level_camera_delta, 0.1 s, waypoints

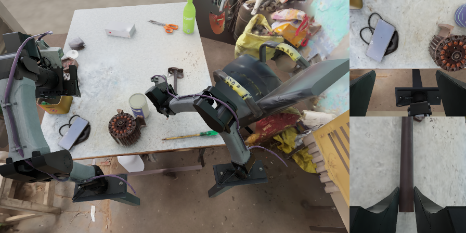R -17 815 583, 19 44 88, 89 -45 4, 20. L -403 539 396, -6 86 50, 100 3 7, 87. Camera 861, -1 87 49, 100 2 0

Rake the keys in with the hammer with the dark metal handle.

R505482446507508500480 L500500500500500500500
